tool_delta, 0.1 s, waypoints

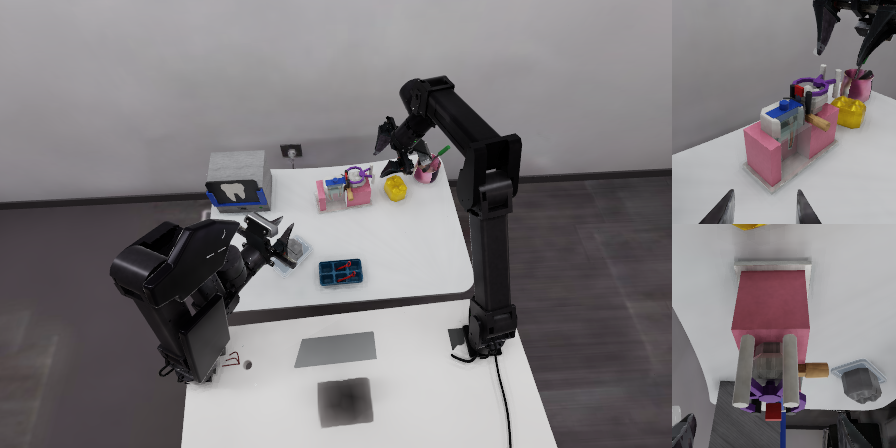R 101 774 578, -49 87 -8, 17 0 -99, 70. L -132 764 397, 55 15 82, 83 1 -56, 28. Camera 931, -1 89 46, 100 2 0

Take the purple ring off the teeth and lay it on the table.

R501498528501500500501 L500500500500500500501
